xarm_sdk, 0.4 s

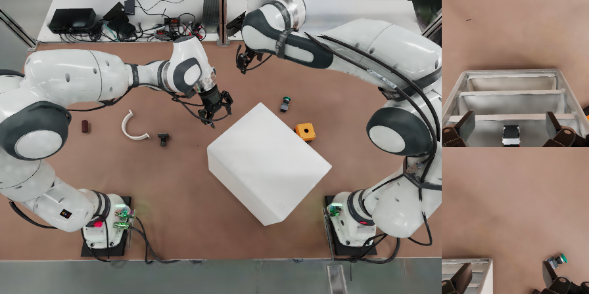R 523 -99 322, 0 0 -100, 69 -73 0, 85. L 337 19 214, -34 -31 -89, 69 -73 -1, 85. Camera -91 17 1029, 36 1 -93, 0 -100 -1
right.set_servo_cartesian([522.5, -99.2, 321.6, 179.9, -0.2, 43.5])
right.set_gripper_position(849)
left.set_servo_cartesian([336.7, 18.8, 213.6, -179.5, 27.6, 43.5])
left.set_gripper_position(850)

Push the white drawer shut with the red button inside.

right.set_servo_cartesian([523.0, -98.9, 321.4, 179.8, -0.3, 43.3])
right.set_gripper_position(850)
left.set_servo_cartesian([337.3, 16.7, 212.4, -179.6, 27.9, 43.4])
